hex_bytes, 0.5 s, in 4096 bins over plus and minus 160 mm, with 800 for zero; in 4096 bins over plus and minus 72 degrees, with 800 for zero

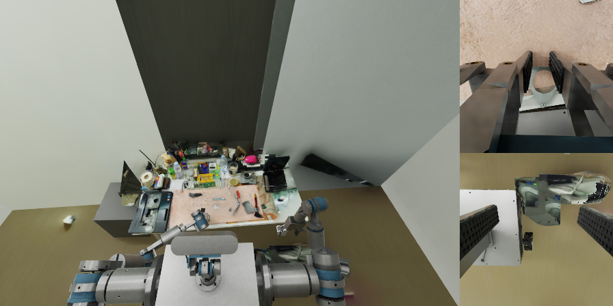R 353 1153 407, -1 100 2, 100 1 3, 92. L -155 1358 594, 4 94 34, 100 -1 -9, 22. Camera 1377, 1 74 67, 100 -2 0

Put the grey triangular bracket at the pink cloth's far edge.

8008008008008008000397C67C86E48427F47CBC3D
